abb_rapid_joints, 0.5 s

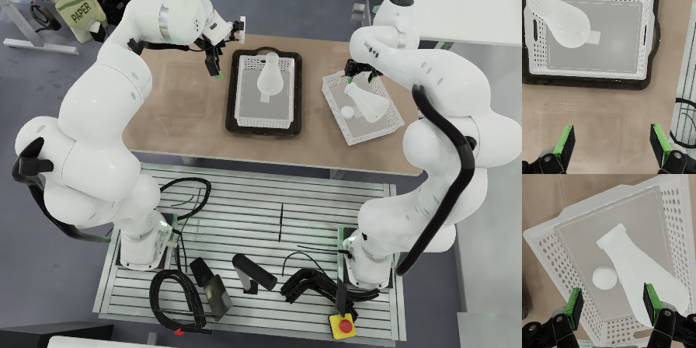R joints -8 3 17 -118 1 120 2, 549 -324 132, -1 3 -100, 13 -99 -4, 68. L joints 22 -17 -41 -118 -22 109 73, 461 163 263, 3 -20 -98, -99 -12 0, 82. Camera -240 -9 1137, 37 1 -93, 8 -100 2
T_ROB_R: MoveAbsJ [-8.0,3.2,17.1,-117.9,1.1,120.3,2.3], vmax, fine, tool0;
T_ROB_R: g_MoveTo 67.5;
T_ROB_L: MoveAbsJ [22.3,-17.4,-41.1,-117.5,-22.4,108.9,73.0], vmax, fine, tool0;
T_ROB_L: g_MoveTo 81.8;

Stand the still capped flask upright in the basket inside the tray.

T_ROB_R: MoveAbsJ [-8.5,6.3,17.0,-113.1,0.2,117.6,-18.2], vmax, fine, tool0;
T_ROB_R: g_MoveTo 67.8;
